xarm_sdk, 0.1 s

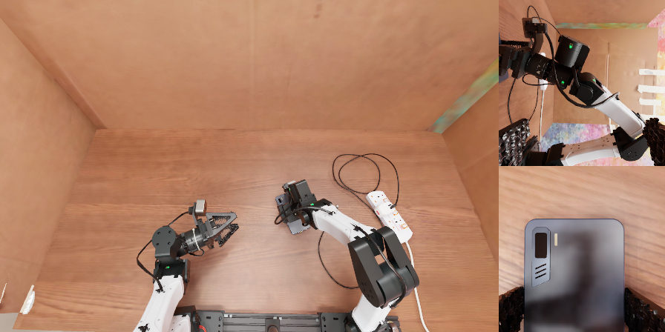R 382 -85 17, 36 17 -92, 39 -92 -1, 76. L 263 114 238, 41 -91 0, 2 1 100, 92. Camera 70 56 934, 47 2 -88, 1 -100 -2
right.set_servo_cartesian([381.8, -84.5, 16.7, -179.3, -23.6, 22.8])
right.set_gripper_position(698)
left.set_servo_cartesian([263.0, 114.3, 238.1, 90.1, 1.3, 24.0])
left.set_gripper_position(838)

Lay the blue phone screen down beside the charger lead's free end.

right.set_servo_cartesian([381.7, -82.8, 14.6, -179.7, -23.4, 23.5])
right.set_gripper_position(327)
left.set_servo_cartesian([263.0, 114.4, 238.0, 90.1, 1.3, 24.0])
left.set_gripper_position(850)
